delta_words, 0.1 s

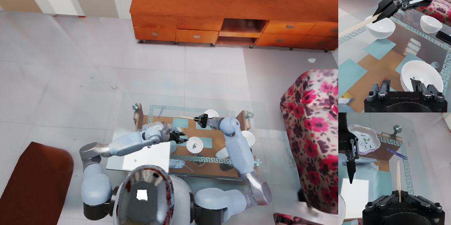R 193 1065 456, -52 73 45, 17 -43 89, 5. L 143 1143 346, 74 65 17, 42 -26 -87, 46. Camera 1226, 2 90 43, 100 -2 0

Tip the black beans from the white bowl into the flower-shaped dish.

R right 0 tipaway 0 close 5 L right 5 down 5 away 1 tipaway 0 close 1
